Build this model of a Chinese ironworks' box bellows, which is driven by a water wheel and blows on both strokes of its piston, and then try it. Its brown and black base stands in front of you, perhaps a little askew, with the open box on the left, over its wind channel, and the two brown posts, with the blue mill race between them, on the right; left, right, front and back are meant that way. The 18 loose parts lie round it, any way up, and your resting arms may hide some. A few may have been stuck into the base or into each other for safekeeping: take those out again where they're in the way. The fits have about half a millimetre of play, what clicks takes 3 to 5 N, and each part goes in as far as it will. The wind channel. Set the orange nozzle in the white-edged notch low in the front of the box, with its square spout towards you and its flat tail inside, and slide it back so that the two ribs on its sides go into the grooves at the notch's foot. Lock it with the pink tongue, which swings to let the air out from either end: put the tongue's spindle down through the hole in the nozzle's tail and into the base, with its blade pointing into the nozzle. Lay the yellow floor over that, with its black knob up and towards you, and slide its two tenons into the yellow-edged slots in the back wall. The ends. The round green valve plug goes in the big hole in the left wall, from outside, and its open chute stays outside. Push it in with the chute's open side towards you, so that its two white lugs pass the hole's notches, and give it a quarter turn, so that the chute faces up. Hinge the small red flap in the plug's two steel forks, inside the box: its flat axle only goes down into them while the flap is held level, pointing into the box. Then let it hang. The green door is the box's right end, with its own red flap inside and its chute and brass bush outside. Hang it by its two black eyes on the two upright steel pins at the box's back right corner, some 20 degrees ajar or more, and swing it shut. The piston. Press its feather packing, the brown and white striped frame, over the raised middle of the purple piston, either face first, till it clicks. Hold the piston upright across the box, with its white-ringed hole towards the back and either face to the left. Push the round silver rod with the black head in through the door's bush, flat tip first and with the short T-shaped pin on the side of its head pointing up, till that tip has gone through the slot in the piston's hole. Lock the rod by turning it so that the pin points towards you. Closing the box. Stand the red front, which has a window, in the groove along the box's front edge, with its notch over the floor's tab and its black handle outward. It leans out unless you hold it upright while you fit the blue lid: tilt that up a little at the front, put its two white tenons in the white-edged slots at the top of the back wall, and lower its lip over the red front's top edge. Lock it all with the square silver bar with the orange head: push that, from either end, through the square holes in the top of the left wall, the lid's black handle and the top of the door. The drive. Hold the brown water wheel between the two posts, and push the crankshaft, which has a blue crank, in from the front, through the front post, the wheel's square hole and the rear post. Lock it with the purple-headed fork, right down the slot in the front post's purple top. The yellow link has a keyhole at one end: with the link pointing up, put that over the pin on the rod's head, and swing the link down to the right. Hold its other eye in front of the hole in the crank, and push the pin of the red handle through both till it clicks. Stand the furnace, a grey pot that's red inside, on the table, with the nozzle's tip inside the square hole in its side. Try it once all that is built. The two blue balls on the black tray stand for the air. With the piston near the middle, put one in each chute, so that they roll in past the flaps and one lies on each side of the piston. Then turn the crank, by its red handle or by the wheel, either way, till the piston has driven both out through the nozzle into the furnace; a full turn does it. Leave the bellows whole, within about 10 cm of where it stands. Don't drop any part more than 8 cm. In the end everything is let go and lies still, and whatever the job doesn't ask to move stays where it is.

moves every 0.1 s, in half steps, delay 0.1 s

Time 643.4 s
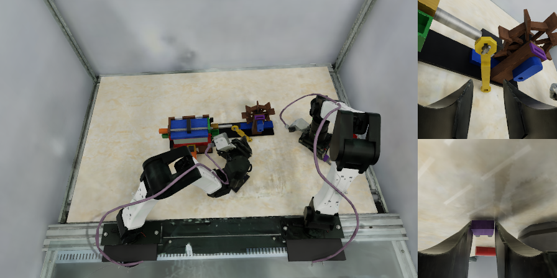C559 R599740368510599491566499575026 L519719380504506600580440500036

hold
hold
hold
R500498500500500500474
hold
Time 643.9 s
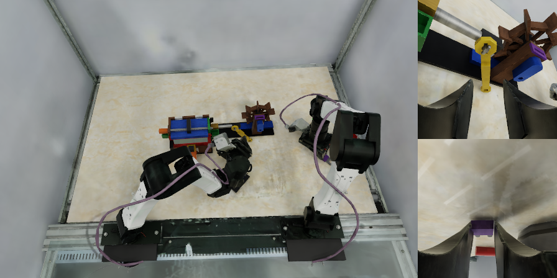C559 R599740368510599491567499575026 L519719380504506600580440500036

hold
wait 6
R497472504
R496446506
R491410509503502501490
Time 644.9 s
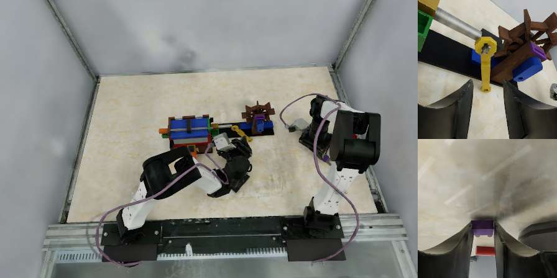C559 R599739368510599490567501574026 L519719380504506600580440500036

R487384509508502503490
R467360505528512511490
R450346498543520519490
R432356498558528527490
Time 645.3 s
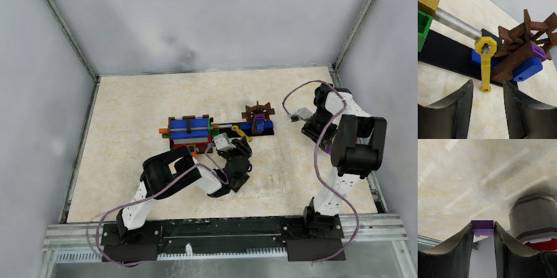C559 R597722371507600501570495571026 L519719380504506600580440500036

R421370503565530533490
R412398512569532537490
R407424514569534540490
R406442526569534540490
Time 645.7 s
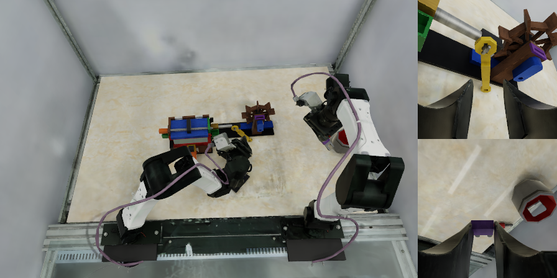C559 R586703368495595532582485556026 L519719380504506600580440500036

R406442544575536539490
R405442560579536539490
R405440569584538539490
R405440580584540539490
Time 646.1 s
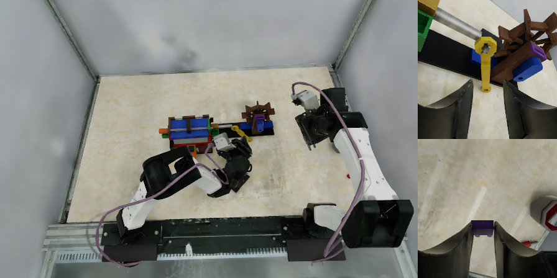C559 R568699369485577563591487538026 L519719380504506600580440500036

R412438588586546538490
R418438596585548537490
R424436600583548537490
R433434604579546535490
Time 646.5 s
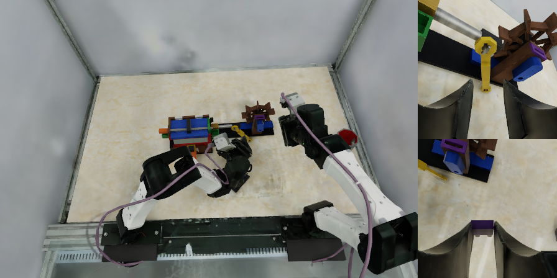C559 R554700375485558580596490526026 L519719380504506600580440500036

R440432605575546535490
R444442610561538528490
R447448610549530523490
R466448595538524519490
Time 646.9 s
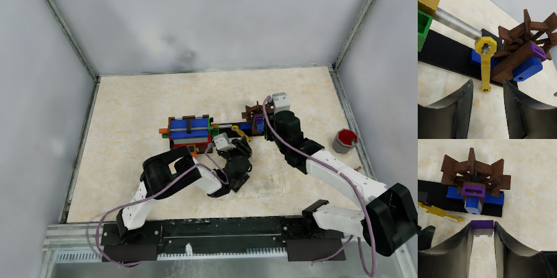C559 R543701387492541591599493512026 L519719380504506600580440500036

R478438578535518516490
R485424561535514516490
R487426551532512515490
R490440543527510514490
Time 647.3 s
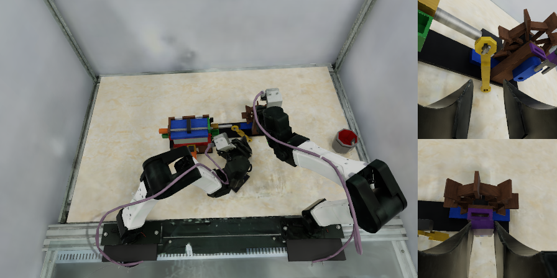C559 R540702393495537593600494508026 L519719380504506600580440500036

R492440542527510514490
R492436544527510514490
R492430542529510515490
R491430540529508515490
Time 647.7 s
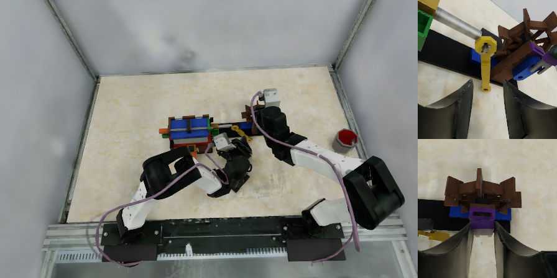C559 R539704394495539592599493508026 L519719380504506600580440500036

R493430539529508515490
R493430539530508516490
R492430537529508515490
R492430537529508515490
R493430535528508515490
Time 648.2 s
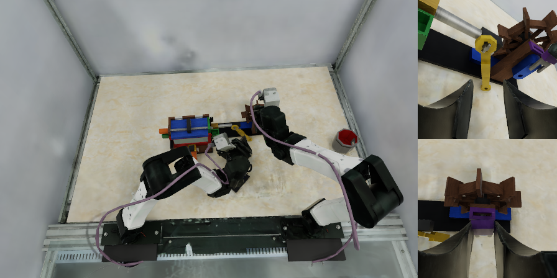C559 R539703394496538592599493508026 L519719380504506600580440500036

R492432533528506515490
R492434529528506515490
R493436526528504515490
R494440523525504515490
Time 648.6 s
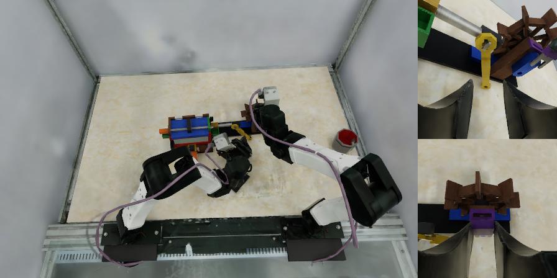C559 R539701396497535594600494505026 L519719380504506600580440500036

R492448520520502513490
R494460514516500510490
R495484504507498505490
R505532487491498495490
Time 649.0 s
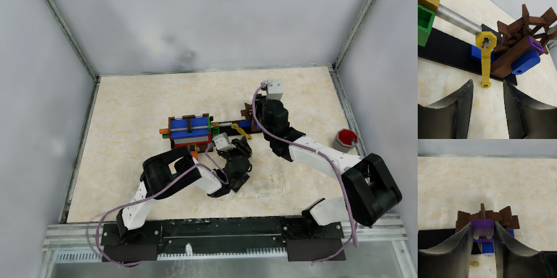C559 R537688401496518598600504503025 L519719380504506600580440500036

R508552480481496489490
R507556479481496489490
R508550480481496489490
R505542482484496490490
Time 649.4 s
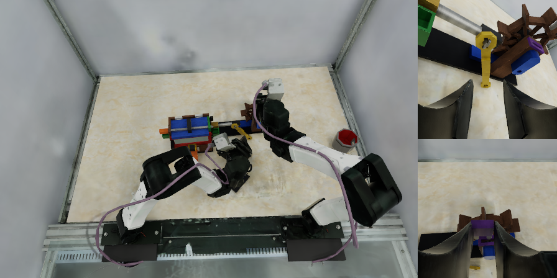C559 R538692400497521598600502503025 L519719380504506600580440500036

R501526488490496494490
R499512494494498496490
R498506496
hold
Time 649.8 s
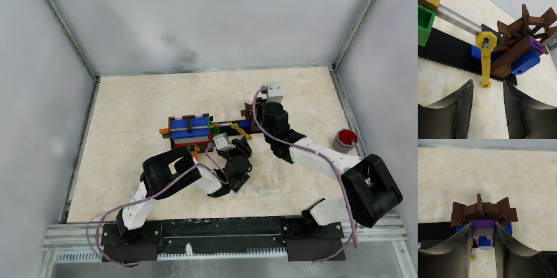C559 R539695399497526596600499503025 L519719380504506600580440500036

R496496502
R496492502
R496492502
R496492502
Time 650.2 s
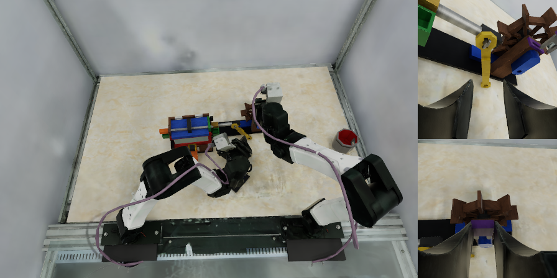C559 R538696398497527596600499504025 L519719380504506600580440500036

R497492504
R497492504
R499492503
R499492503
R500488504
R500486504504500500490
R499484507505500502490
R499488507507498501490
R500490509510498502490
R499490512512498501490
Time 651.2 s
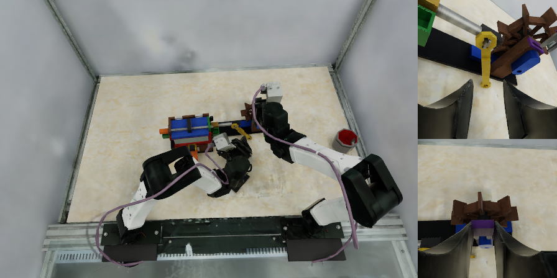C559 R538694399496525597600500504025 L519719380504506600580440500036

R502498513511498499490
R503508512510498497490
R505520511507498496490
R504528509505498496490
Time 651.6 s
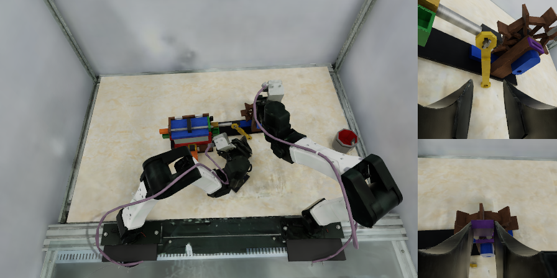C559 R538691401496519598600501504025 L519719380504506600580440500036

R504532507
R503530505
R503528505
R504530503
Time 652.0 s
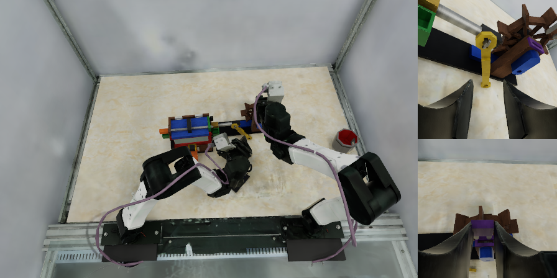C559 R538691402495516599600502504025 L519719380504506600580440500036

R503532501
R504532500497498495490
R504532500497498495490
R504528500496500495490
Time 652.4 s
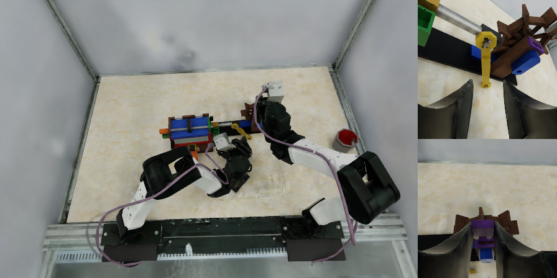C559 R538693402495517598600501505025 L519719380504506600580440500036

R501514502
hold
hold
hold
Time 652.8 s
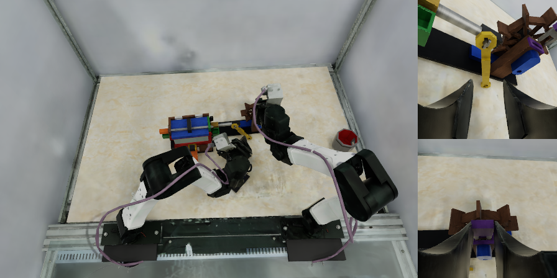C559 R539695402495518598600499505025 L519719380504506600580440500036

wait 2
R500502500
R501504502
R501506502
R501510502
R502512499
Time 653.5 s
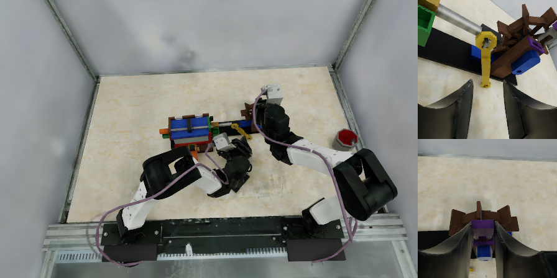C559 R538696402495518598600500505025 L519719380504506600580440500036

R502514499
R504516498
R504516498
R504516498
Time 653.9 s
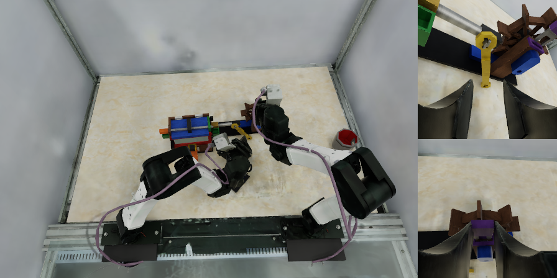C559 R538697402495518598600500505025 L519719380504506600580440500036

R504514498
R502512499
R504510498
R502510499
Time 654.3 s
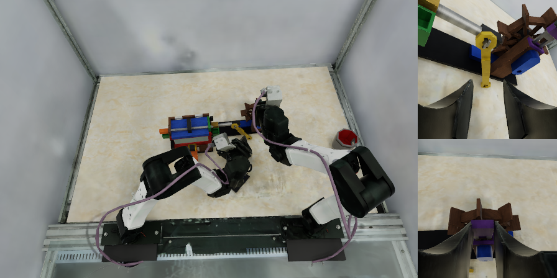C559 R538698402496517598600500505025 L519719380504506600580440500036

R502510499
R502510499
R502510499
R502510499
R502510499
